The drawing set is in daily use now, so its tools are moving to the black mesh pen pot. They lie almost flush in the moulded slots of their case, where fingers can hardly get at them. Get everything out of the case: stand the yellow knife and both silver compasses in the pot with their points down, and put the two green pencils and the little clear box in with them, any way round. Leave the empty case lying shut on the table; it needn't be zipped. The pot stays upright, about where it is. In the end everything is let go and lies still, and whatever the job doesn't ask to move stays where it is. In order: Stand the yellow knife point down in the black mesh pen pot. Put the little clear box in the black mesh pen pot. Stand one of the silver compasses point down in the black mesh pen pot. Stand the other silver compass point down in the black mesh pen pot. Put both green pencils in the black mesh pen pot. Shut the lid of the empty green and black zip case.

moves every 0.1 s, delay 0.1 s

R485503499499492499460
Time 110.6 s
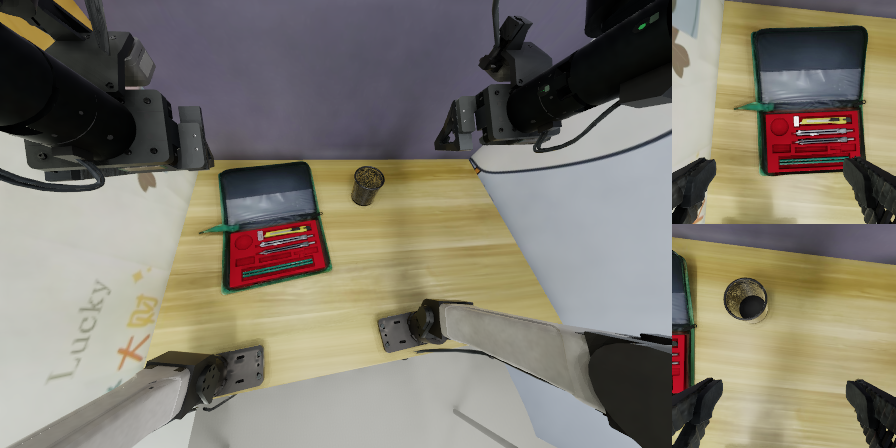C561 R560553320494590544598497521072 L449556297492589544598499518081

R471507498498485498460
R460513497498479497460
R458518497497477496470
R461521497497477496479
R462521498498476496494
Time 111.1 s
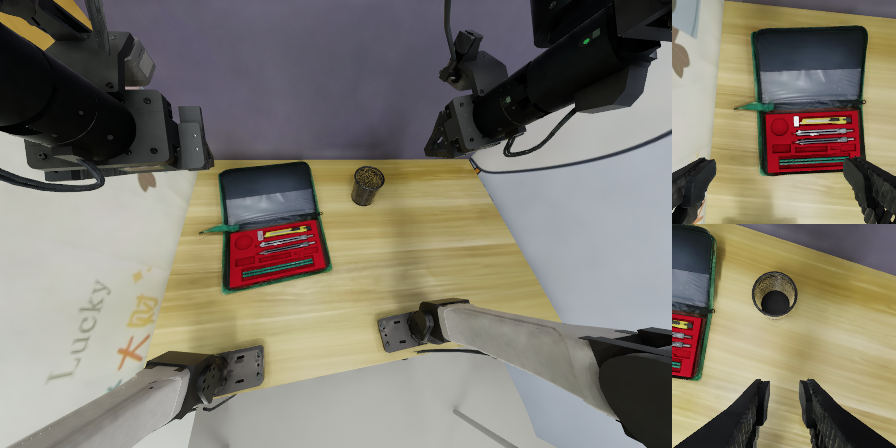C561 R544559317486591538589495546013 L449556297492589544598499518081

R475516500499483497500
R475519500499483497500
R471521500499481498500
R475517499499484498500
R473520499498482498500
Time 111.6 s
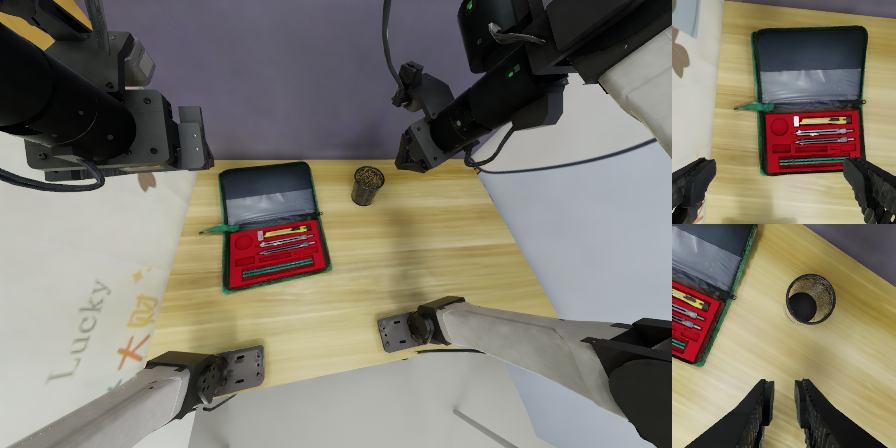C561 R534566316482593532576492565013 L449556297492589544598499518081

R470522500498481498500
R475519499498484499500
R472522498498482499500
R471523498498480499500
R476518497498484500500
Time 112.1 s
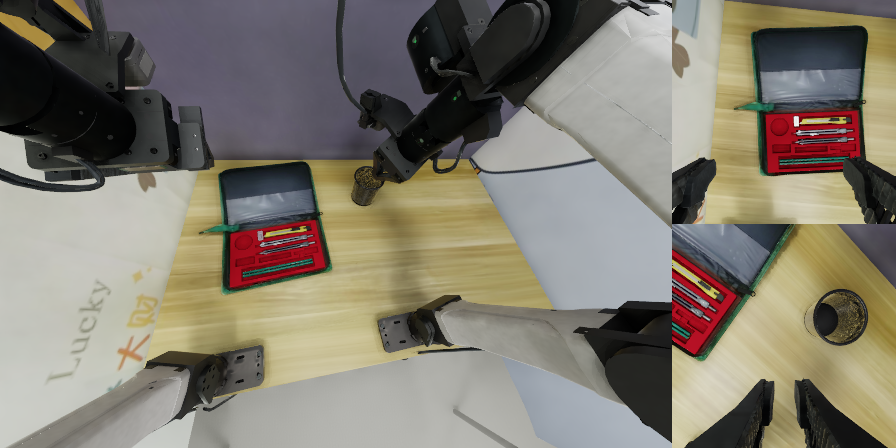C561 R526573316480594527562491578013 L449556297492589544598499518081

R472522497497481499500
R470525496497480499500
R475520496497483499500
R473524495497481499500
R472525496497480499500
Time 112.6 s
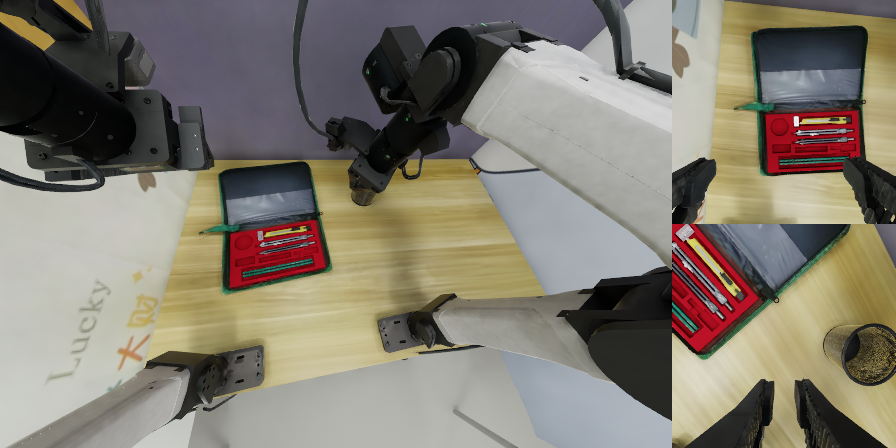C561 R516581315478595520544491589013 L449556297492589544598499518081

R478521495497483500500
R474525494496481499500
R473527494496479499500
R477521494497483499500
R474525492496481499500
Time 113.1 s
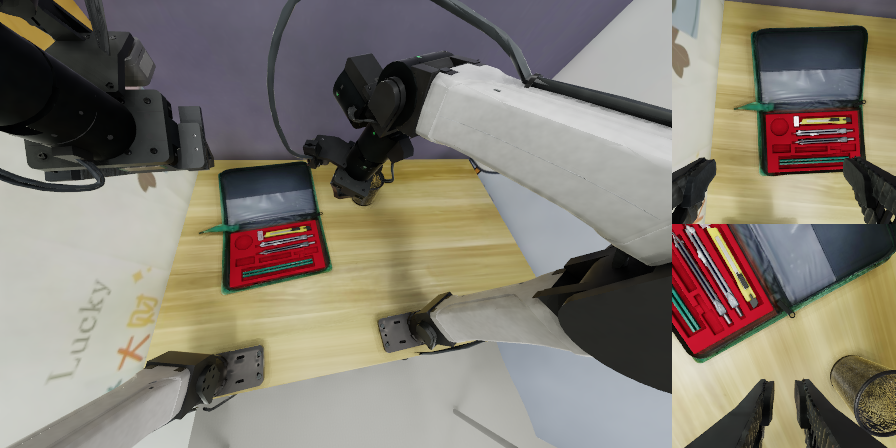C561 R507591314477597513522492597013 L449556297492589544598499518081

R474527493496479499500
R479522493496483499500
R477526493496482499500
R474525493496480499500
R478520493497483500500
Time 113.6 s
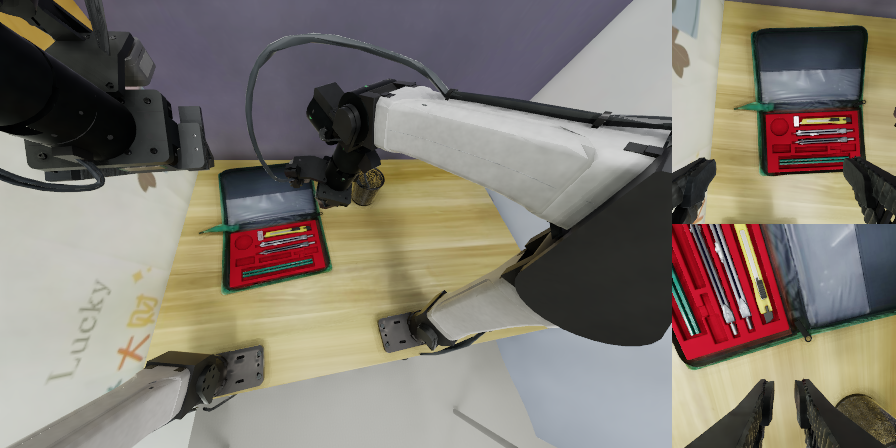C561 R499601313479598506501494600013 L449556297492589544598499518081

R476524494496483500500
R477522496497484501500
R476523496497485501500
R478523495497488501500
R481518495498491501500
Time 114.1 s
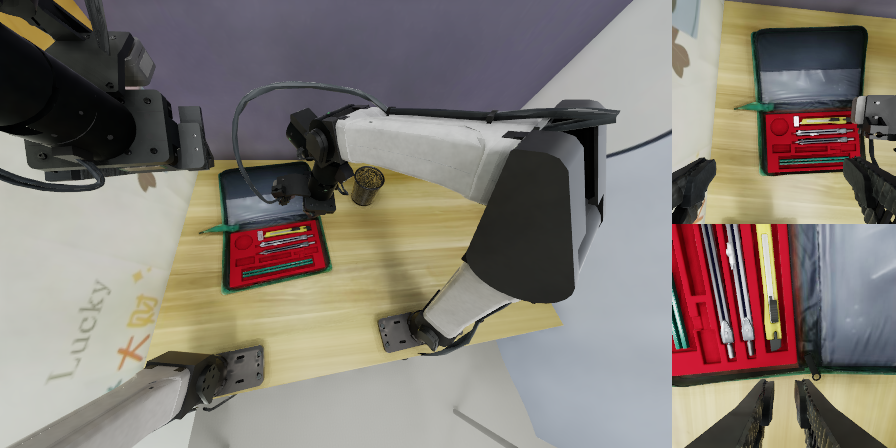C561 R491613311481598500482497598013 L449556297492589544598499518081

R484513496498493502500
R486512496498495502500
R489511496497496501500
R491510495497496501500
R492510494496496500500
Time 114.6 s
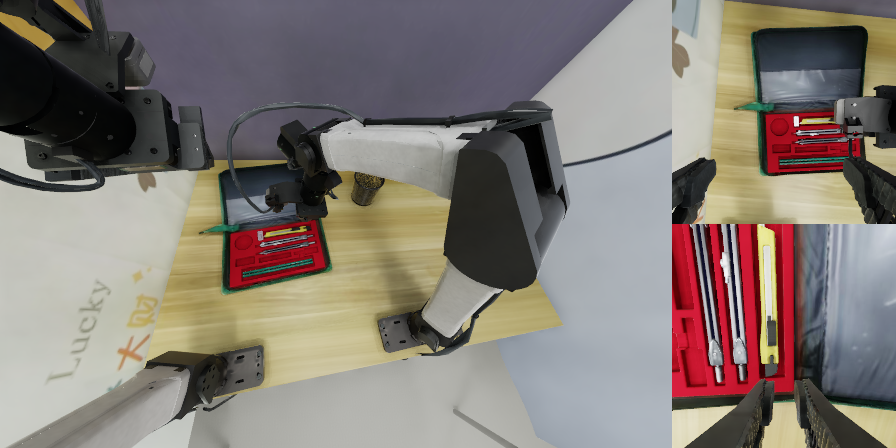C561 R488617312481598500478496597013 L449556297492589544598499518081

R492509494496496501500
R492509493496497501500
R492507494497497501500
R493505493497497501500
R496504493496498500500
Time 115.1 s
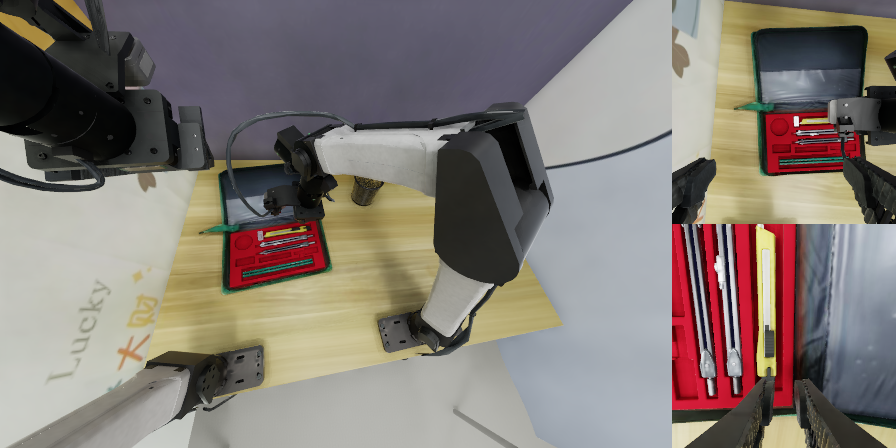C561 R486619312480598500476495597013 L449556297492589544598499518081

R498504493496498500500
R498503493496498500500
R498503493496498500500
R498503493496499500500
R499502493496499500500
R499500494497499500500
R500499496
